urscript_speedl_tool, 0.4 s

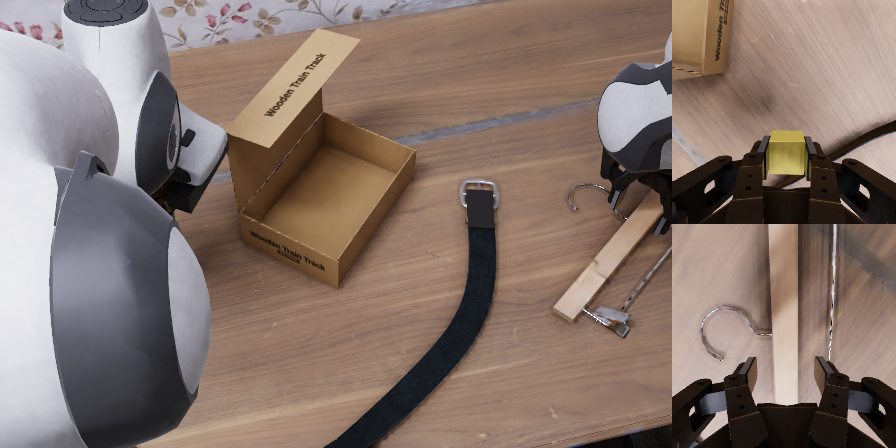R 374 812 632, 0 100 -1, 74 -1 -67, 51. L -204 775 571, -4 100 1, -34 0 -94, 27. Camera 871, 0 80 60, 100 0 0

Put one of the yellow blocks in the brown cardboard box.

speedl(in_tool([0.000, 0.000, 0.000, 0.00, 0.00, 0.00]), a=5) # right
rq_move(101) # right
speedl(in_tool([0.266, -0.025, -0.021, 0.02, -0.07, 0.12]), a=5) # left
rq_move(254) # left
